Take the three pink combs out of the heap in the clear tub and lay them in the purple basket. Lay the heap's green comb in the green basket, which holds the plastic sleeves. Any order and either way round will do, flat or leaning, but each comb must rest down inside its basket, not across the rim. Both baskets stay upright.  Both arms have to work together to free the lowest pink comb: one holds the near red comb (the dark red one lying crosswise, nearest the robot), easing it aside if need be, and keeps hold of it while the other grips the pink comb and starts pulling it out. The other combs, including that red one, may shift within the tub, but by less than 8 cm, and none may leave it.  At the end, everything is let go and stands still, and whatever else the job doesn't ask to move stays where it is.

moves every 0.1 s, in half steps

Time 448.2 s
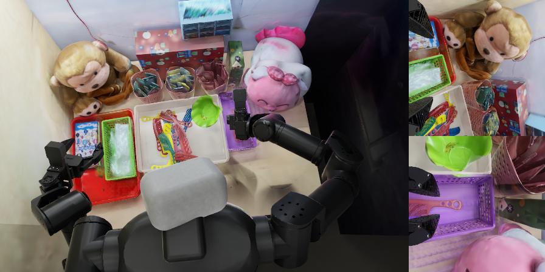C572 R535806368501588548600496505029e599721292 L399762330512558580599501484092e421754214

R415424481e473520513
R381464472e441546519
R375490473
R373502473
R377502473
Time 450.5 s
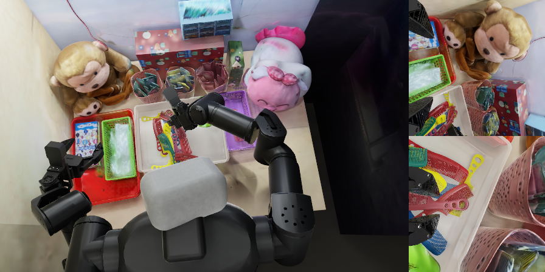C572 R468819370474591533583504556029e550724311 L399762330512558580599501484092e421754214

R483530515506500492500
R491526510502500494500
R498522504
R498520502
R500512502
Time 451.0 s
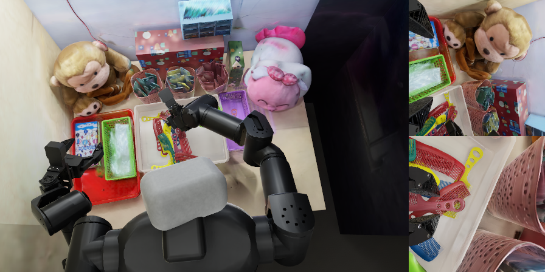C572 R467824372477591535583500556029e542724310 L399762330512558580599501484092e421754214

R500506498
hold
hold
R498502498500500500470
R500502498500500500470
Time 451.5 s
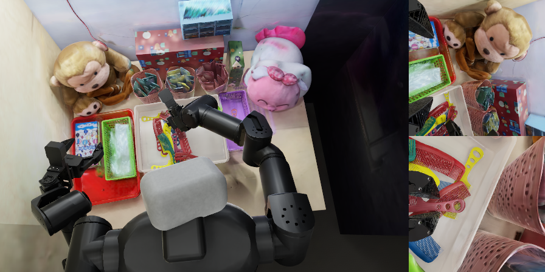C572 R466824372476591535583500556021e542724310 L399762330512558580599501484092e421754214

R502502498500500500479
R502502498500500500479
R504490498500500500479
R504476498
R508462500
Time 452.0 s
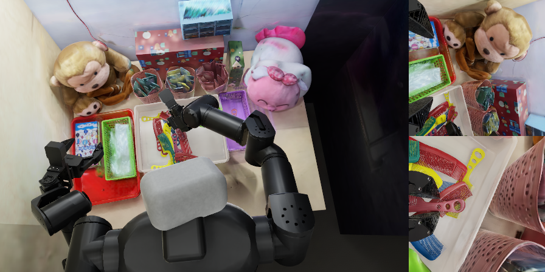C572 R467822371477591535583500556021e544724310 L399762330512558580599501484092e421754214

R508452504
R514448505
R516446505
R510466505
R502484504
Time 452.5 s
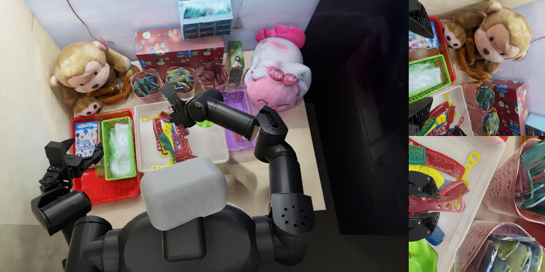C572 R470813372477591535583500556021e551722312 L399762330512558580599501484092e421754214

R498496500
hold
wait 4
R525482483
R552464467
R575454452
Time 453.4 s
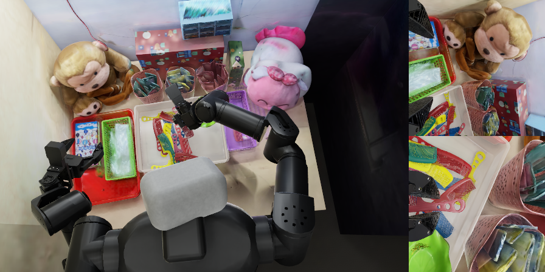C572 R475809369477591535583499556021e558722312 L399762330512558580599501484092e421754214

R583448444
R598458459500506500490 L524520503496492500495
R609468476500514500490e599506455 L548540509494484500495
R616482498500522498490e585508451 L587556513490482495489
R618492510500526498490 L599566513488478495491e579512512
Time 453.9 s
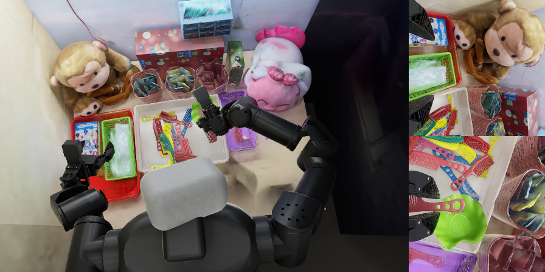C572 R504799362482591538589498546021e585722302 L407771332499563578600502499085e429756215

R617498518500528500490 L611566518490476495486
R619502522500528500490 L611568518490476495490
R617514524500530498490 L607572514488476493486
R611526526500532498490 L596580509484472497490
R575566520500520498490e508526470 L606588510482466497487
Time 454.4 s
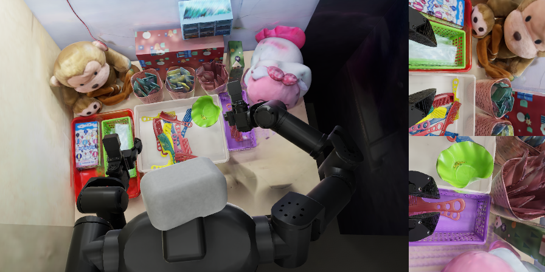C572 R530801368493591541597497524021e598719294 L426784336488568573599501516069e439757216

R543600518500506498490e483542481 L618596510480464497491
R512604505 L628602509480462495487
R506586504 L632604505478464495490
R498562502 L624598505480472497486
R500548494 L608582510486478497490
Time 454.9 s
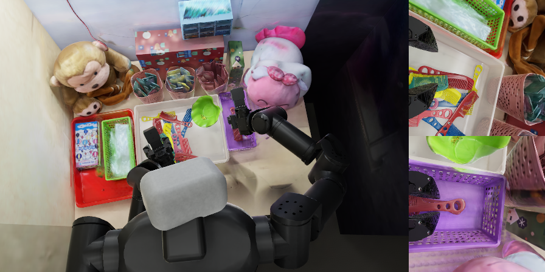C572 R536822372495591542598496521021e593727292 L452807339468577554588503548050e442758227

R500524496500500500514 L578564508492490500494e495506552
R500510496500500500507 L556552503e490502532
R498504498500500502505 L520528501
R498504498 L508510500
hold
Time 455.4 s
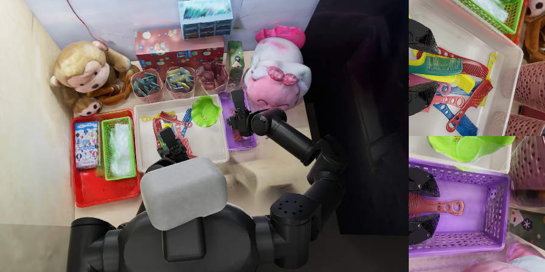C572 R535824372494591542598497521028e593728292 L461815339467579552587504549046e442759234

hold
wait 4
R500472496 L492516506498500504500
R500444492 L483532513496500508500
R498412494 L485532511496500508500
R498398494 L492526508e472500531
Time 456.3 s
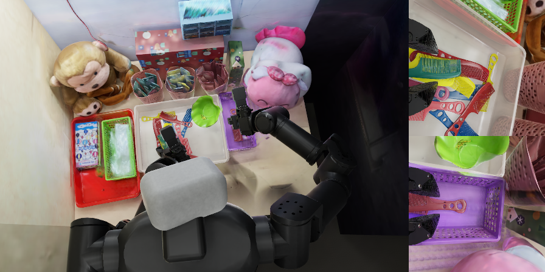C572 R536813369494591541598497520028e597725291 L459820341464579550587509549046e441759237

R498408498 L500522504e467500526
R496424498e514488497 L494520502
R496458500e504498496 L500512498
R496484502 L502504498
hold
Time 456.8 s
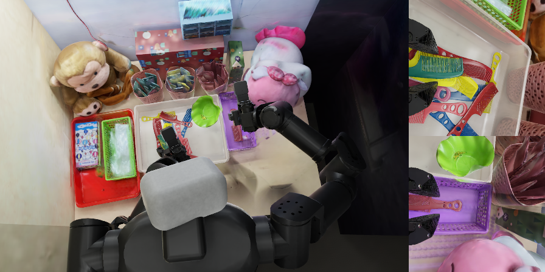C572 R536802368494591542598497521028e600722290 L459823342463578550587509549046e437759239

hold
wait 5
L500500500500500500460
L500500500500500500460
L500500500500500500462
L500500500500500500462e477498517
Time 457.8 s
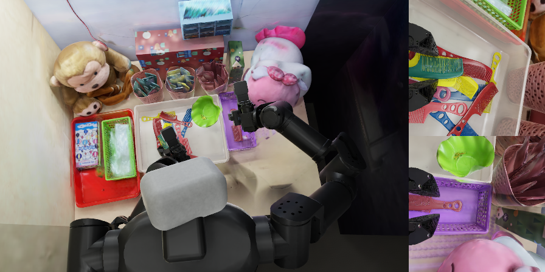C572 R536801368494591542598497521028e600722290 L459823341464579550587509549039e436759239

L486494503500500500462e465498518
L466490508
L455476514502502502490
L449466519504504500490
L455446524510508499490
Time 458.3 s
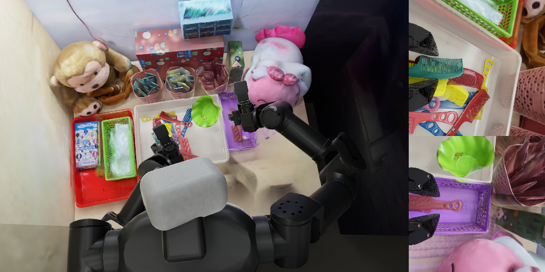C572 R536801368494591542598497521028e600722290 L452818344465578552588508547039e428758241

L463432524514512497490
L481456511508508498490
L488486501
hold
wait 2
L498498502502502500490e498500496
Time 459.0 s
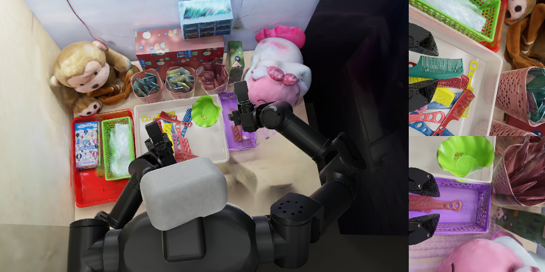C572 R536801368494591542598497521028e600722290 L449811346468575558590505543039e422757240

L495488516506506498490e498500494
L488478531510510497490e501500490
L478466541512512497490e505502486
L470462542514514497490e507502482
L458460538514516499490e507502478
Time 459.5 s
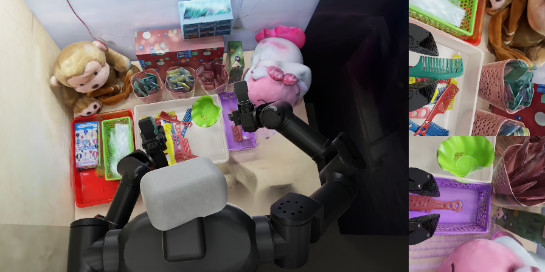C572 R536801368494591542598497521028e600722290 L445805355478570568595500531039e422758237

L442466527510516501490e507502474
L431474512506514500490e508500472
L418484496502512500490e508500470
L411494475496510500490e508500468
L408500461492506502490e508498470
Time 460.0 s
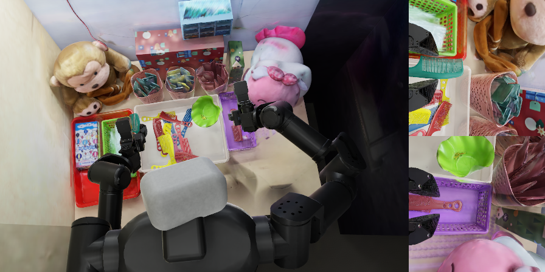C572 R536801368494591542598497521028e600722290 L428801354488569572599500517039e424758230

L411504451490502499490e508498472
L419508444488500497490e507498474
L429510444488498497490e507498476
L448508455492496498490e505498482
L469504472496496498490e505498488
